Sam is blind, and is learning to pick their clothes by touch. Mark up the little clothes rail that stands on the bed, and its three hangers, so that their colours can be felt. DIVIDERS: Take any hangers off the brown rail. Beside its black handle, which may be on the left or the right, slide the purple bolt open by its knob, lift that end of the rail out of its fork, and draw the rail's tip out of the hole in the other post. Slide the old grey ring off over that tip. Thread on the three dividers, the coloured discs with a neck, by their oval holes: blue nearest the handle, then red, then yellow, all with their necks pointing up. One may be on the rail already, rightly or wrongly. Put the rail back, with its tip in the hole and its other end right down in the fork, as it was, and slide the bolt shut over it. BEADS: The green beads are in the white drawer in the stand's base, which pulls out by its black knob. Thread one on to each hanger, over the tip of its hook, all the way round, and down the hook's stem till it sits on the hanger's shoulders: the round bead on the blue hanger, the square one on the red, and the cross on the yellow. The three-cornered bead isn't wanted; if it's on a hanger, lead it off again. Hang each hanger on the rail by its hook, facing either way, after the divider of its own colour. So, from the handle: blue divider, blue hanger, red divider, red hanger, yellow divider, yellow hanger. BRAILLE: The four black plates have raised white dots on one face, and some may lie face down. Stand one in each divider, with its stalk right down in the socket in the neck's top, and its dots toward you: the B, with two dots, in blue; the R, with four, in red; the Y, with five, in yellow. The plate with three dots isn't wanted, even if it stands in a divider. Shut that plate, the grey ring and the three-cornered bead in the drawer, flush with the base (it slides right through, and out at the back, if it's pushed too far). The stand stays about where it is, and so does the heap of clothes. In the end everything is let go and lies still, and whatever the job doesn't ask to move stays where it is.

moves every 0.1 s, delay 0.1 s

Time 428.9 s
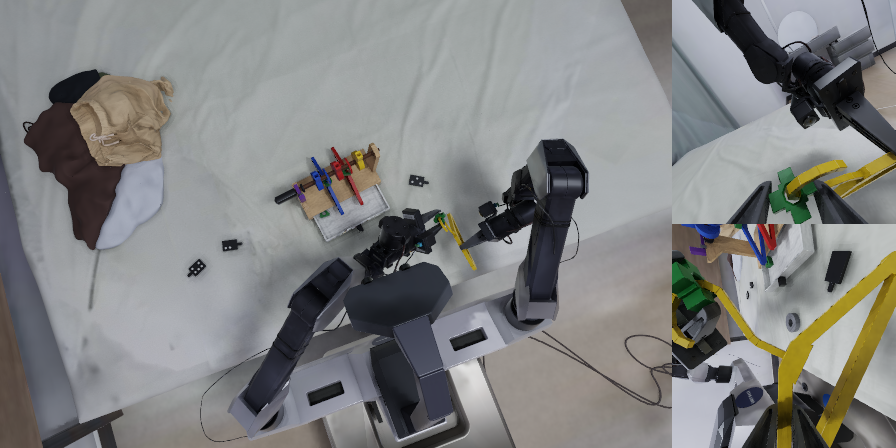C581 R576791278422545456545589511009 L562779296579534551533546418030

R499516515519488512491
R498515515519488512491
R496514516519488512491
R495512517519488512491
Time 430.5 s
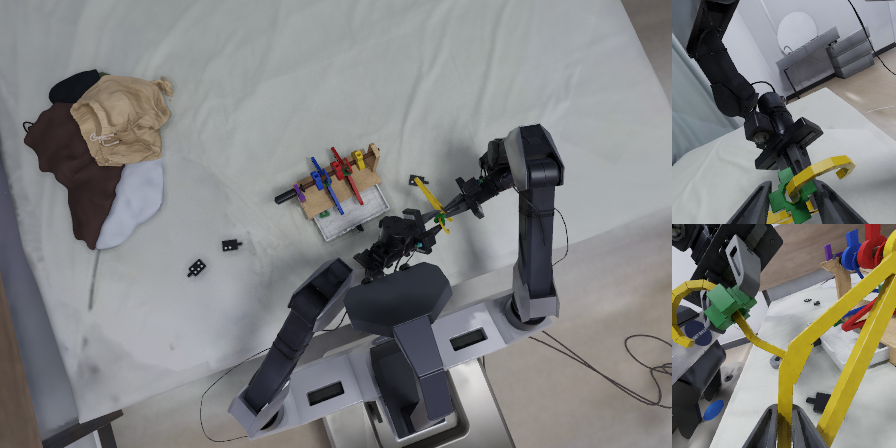C581 R566797300422543455468535588009 L563779296579534551533546417030

R498487492498503497492
R500489491496505493492
R503491491494507491492
R504492491491509490492
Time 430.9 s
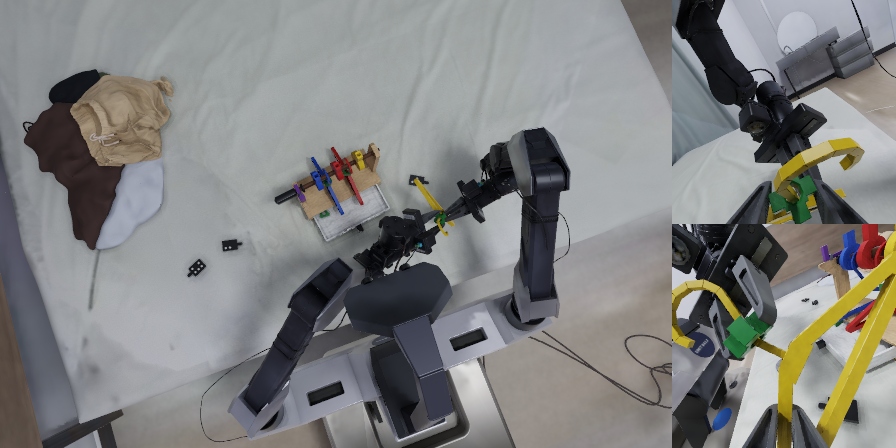C581 R566792297422545456476543587009 L563779296579534551533546417030

R504492491490509490492
R503491491490509491492
R501492492494507493492
R500493493497504496492
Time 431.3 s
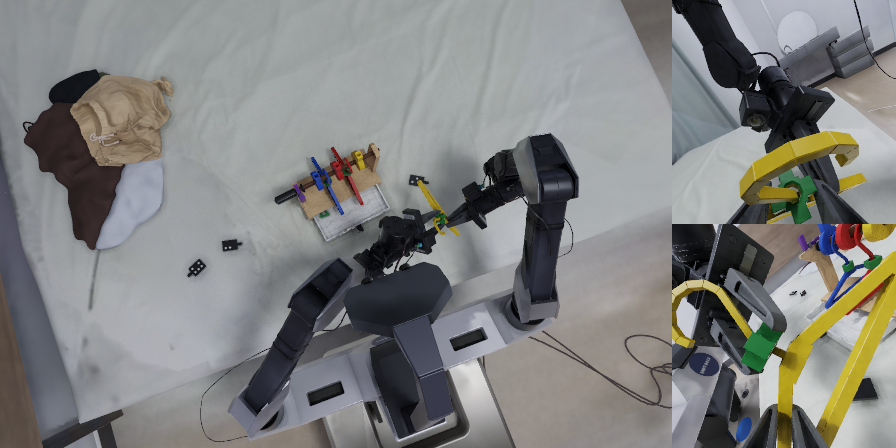C581 R566789293423549459494559580009 L563779296579535551533546417030

R500495497
hold
hold
hold
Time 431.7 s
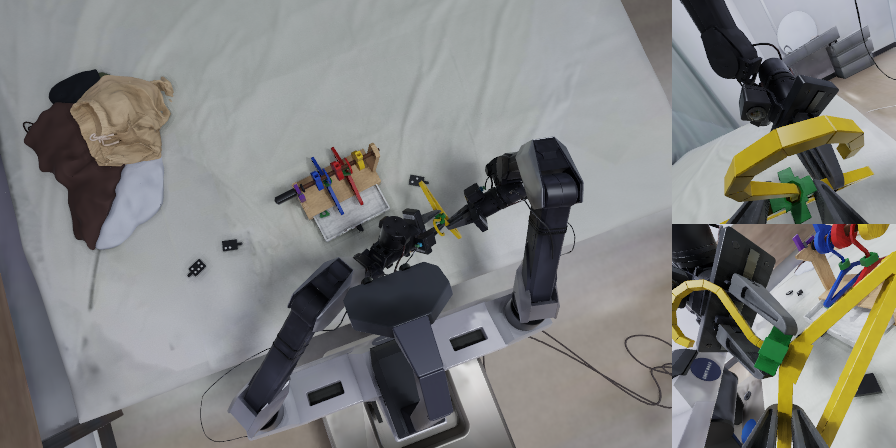C581 R566788292423550460498561579009 L563779296579535551533546417030

hold
L500500500500500500514
L500500500500500500511
L500500500500500500507
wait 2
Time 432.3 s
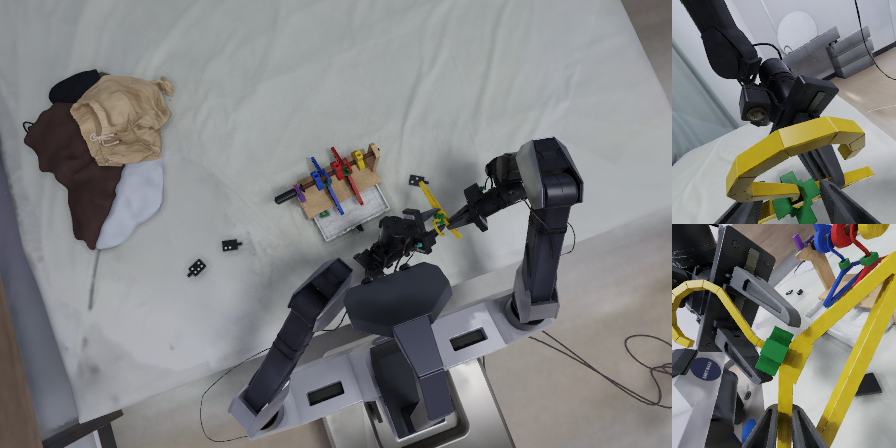C581 R566788292423550460498561579009 L563779296579534551533546417040

hold
L493496496
L485493491
L481490489
L481488491
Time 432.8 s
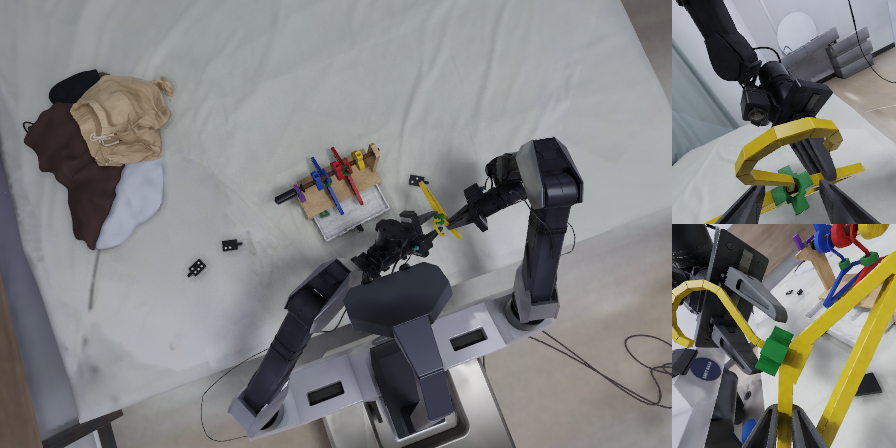C581 R566788292423550460498561579009 L560778293579535551533546417040

R500506494504491499492 L479492488503501505492
R501512487508483498492 L478496483505504511492
R502516480510474499492 L479501478507509518500
R504520475511467500492 L480504476509512523500
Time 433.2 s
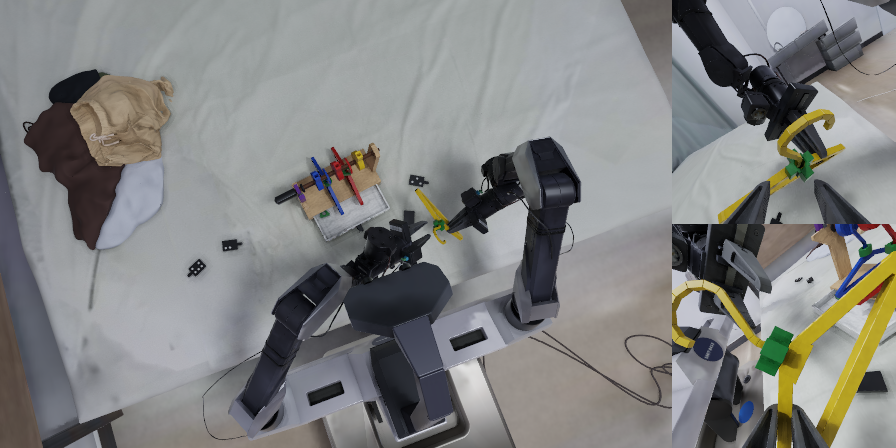C581 R568791288432556452485553583009 L552777287577541548522554419032

R505520475509465501492 L483506476509514524500
R506518476508465501492 L486508476509516524500
R506514481506471501492 L494514482508515521500
R505511486505476502492 L502520488506514518500
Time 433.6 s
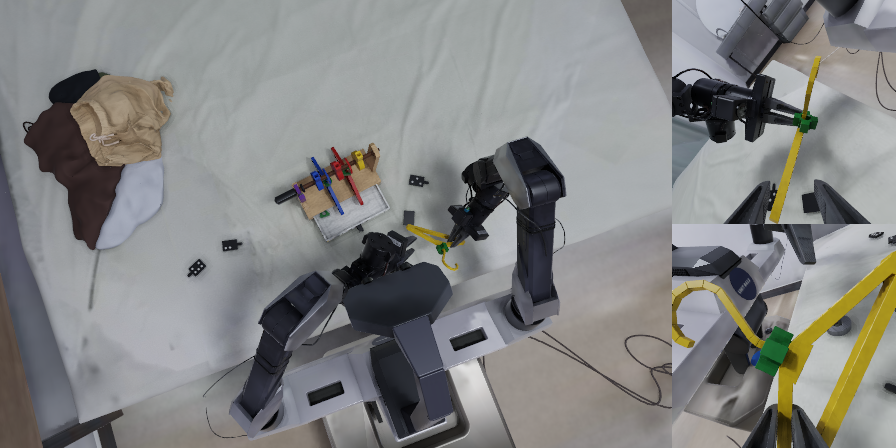C581 R571798279460565435446540574009 L545782278569560541485567427032

R503506493502487502492 L511522497502508510500
R500502497499496501492 L516521504499502503500
L514519505
L512517504
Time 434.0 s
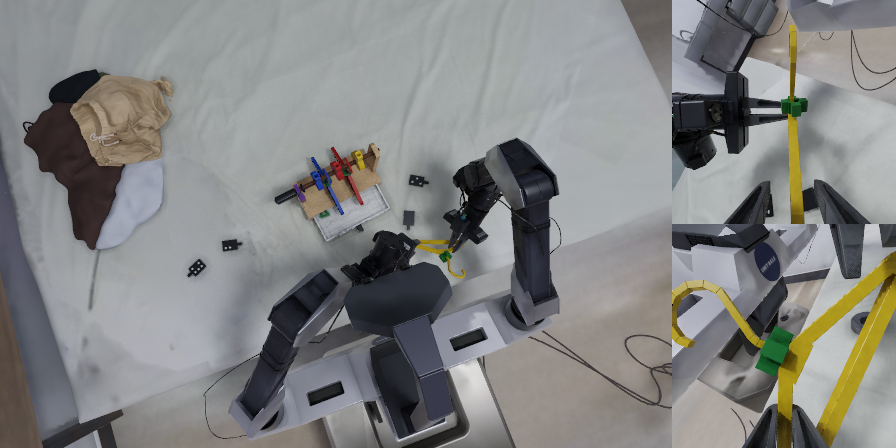C581 R572801277469566432434537565009 L548789278565566537470567432032

L507510501499500500467
L503505499499500500467
L501502499500500500483
L500501499500500500492
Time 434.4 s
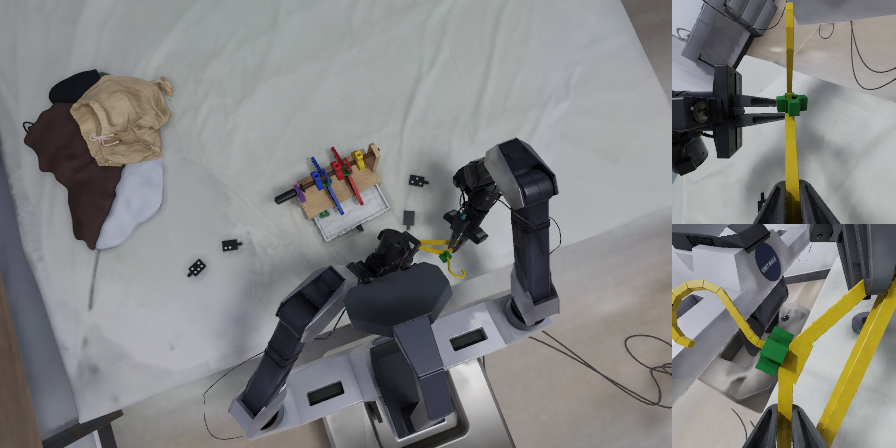C581 R572801277470566431434537565009 L551792279565567537470567432008

L500501499500500500492
L501500499500500500492
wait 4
R499500500500501500514
R499500500500501500513
R500500500501500500510
hold
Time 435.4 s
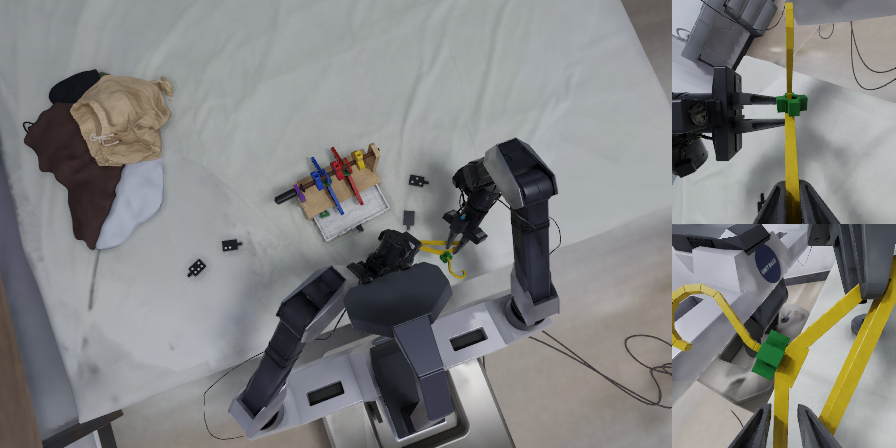C581 R572801277469565431433537565020 L551792279565567537470567432008

hold
hold
R503496505
R505491510
R507485517
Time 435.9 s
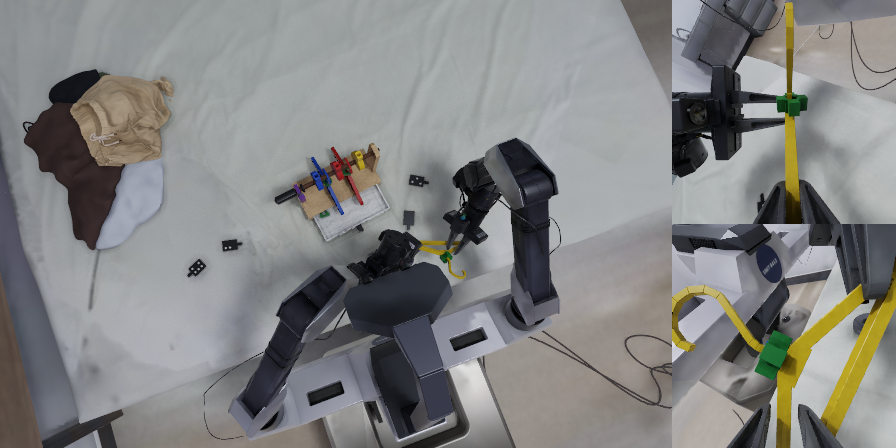C581 R572800277470565431433538564020 L551792279565567537470567432008

R509482522
R508484520 L490493512498496500492
R507488516 L481486523496492500492
R504494509 L466474537494482499492
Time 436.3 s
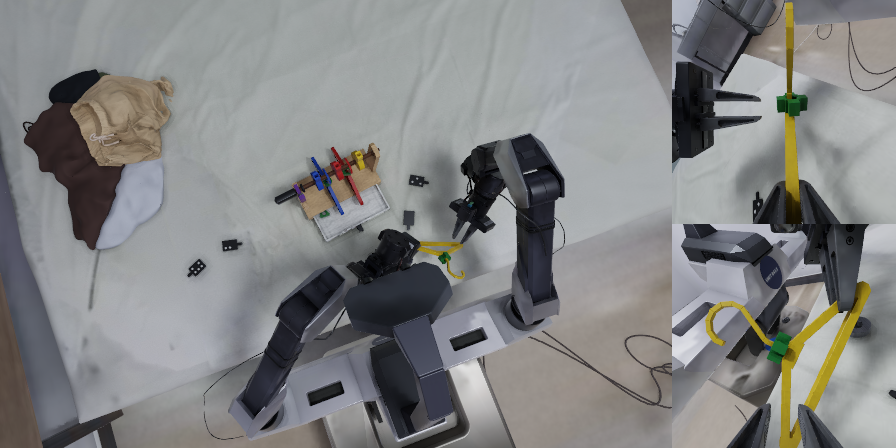C581 R575793283470565431433537565020 L549792280563569536471564429008

R502498505 L457466543492474499492
R501499502 L456468535490469499492
L460474526490466498492
L470483515491466497492
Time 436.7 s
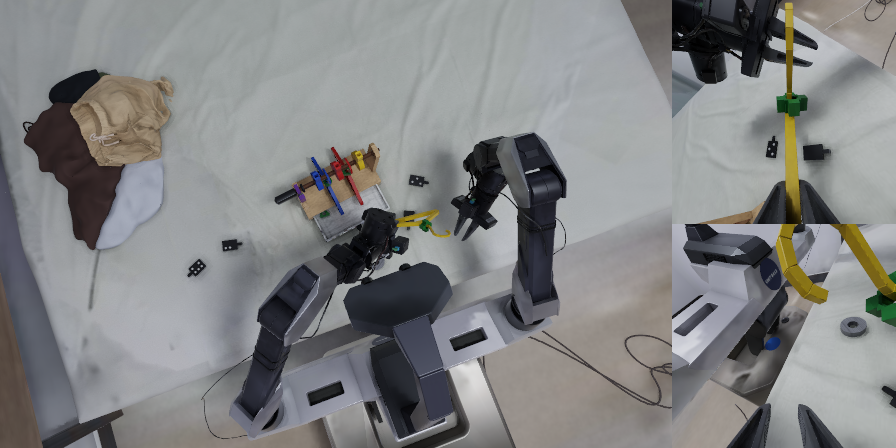C581 R575792285469566431434537565020 L533783293547575547503552414008

L478489509493466497492
L485495503495466497492
L491499500497466496492
L497501498500466494492
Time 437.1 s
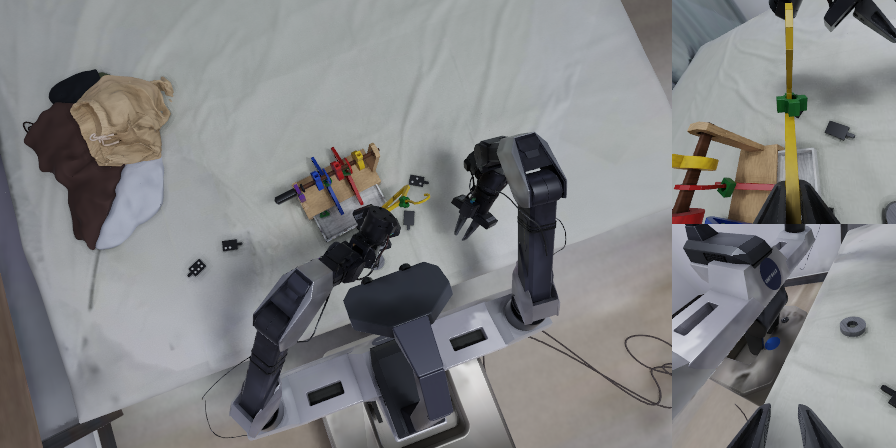C581 R576792285469566431434537565020 L523780298522579558550542424008

L501504497502466494492
L506506495505467493492
L511507495507469492492
L516509493511470491492
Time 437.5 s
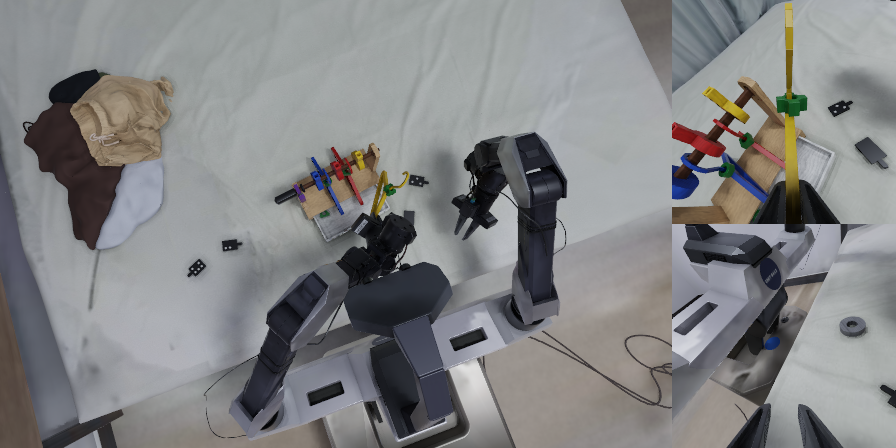C581 R576792285469566431434537565020 L521780298497574567585537463008

L519509494514470491492
L525514491516473489492
L528517491517474489492
L532525490519476489492
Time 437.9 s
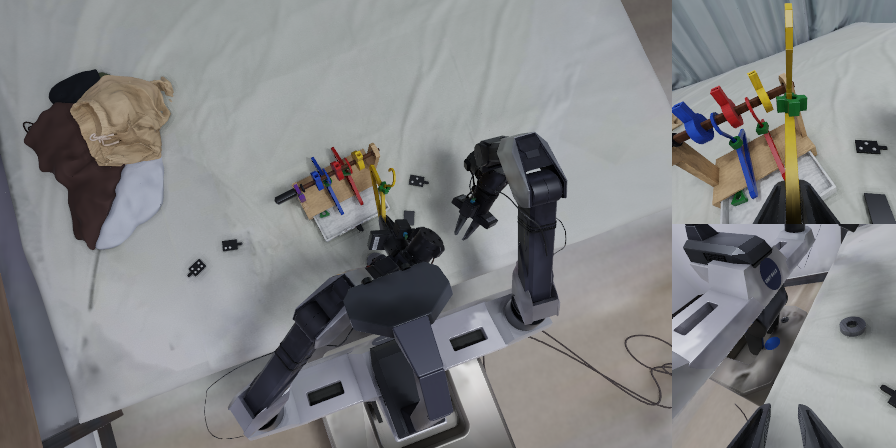C581 R576792285469566431434537565020 L527782297475560576596523514008

L535531491521477489492
L521540503514485492492
L506546516507493498492
L487537529504495499492
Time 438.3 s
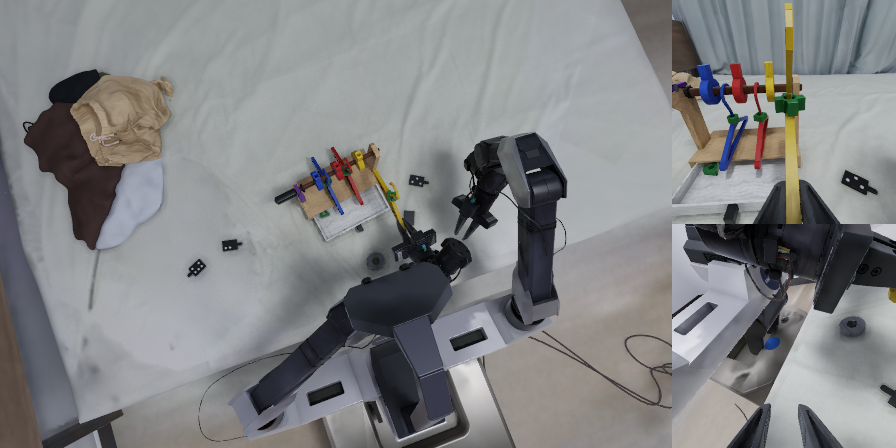C581 R576792285469566431434537565020 L538791297462546580591501542008

L478529536501497500492
L479520533
L483514527
L490509514
